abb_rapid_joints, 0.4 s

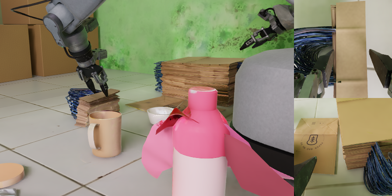R joints -115 72 28 123 11 -15 2, 293 -211 234, 79 12 -60, 16 -99 2, 101. L joints 38 -50 4 -56 5 1 58, 503 295 98, 21 -47 -85, -95 -31 -7, 52. Camera -418 817 325, 77 -60 -23, -62 -79 0
T_ROB_R: MoveAbsJ [-115.0,72.4,27.8,123.3,10.9,-14.9,2.3], vmax, fine, tool0;
T_ROB_R: g_MoveTo 101.4;
T_ROB_L: MoveAbsJ [37.7,-49.6,4.5,-55.8,5.3,0.7,58.4], vmax, fine, tool0;
T_ROB_L: g_MoveTo 52.3;

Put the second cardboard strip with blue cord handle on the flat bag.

T_ROB_L: MoveAbsJ [37.9,-48.7,4.2,-57.4,4.9,1.8,58.9], vmax, fine, tool0;
T_ROB_L: g_MoveTo 32.5;
